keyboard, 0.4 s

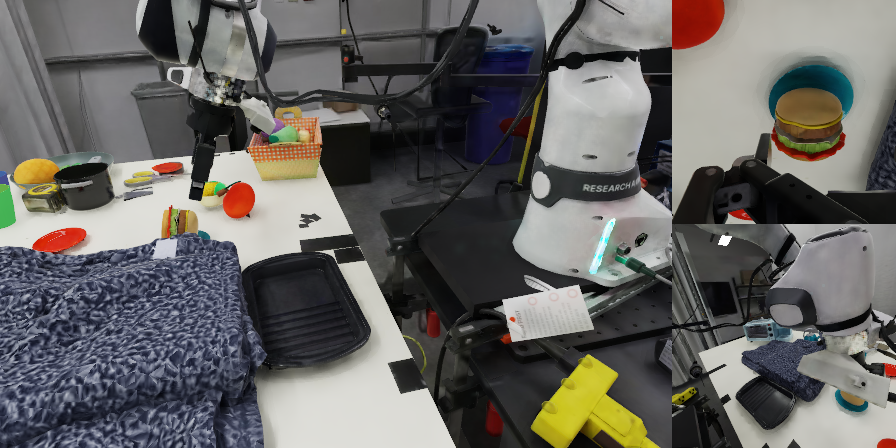R -267 302 728, -34 93 -10, 24 -1 -97, 88. Camera 416, -2 46 89, 100 5 0

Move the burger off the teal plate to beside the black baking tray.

-
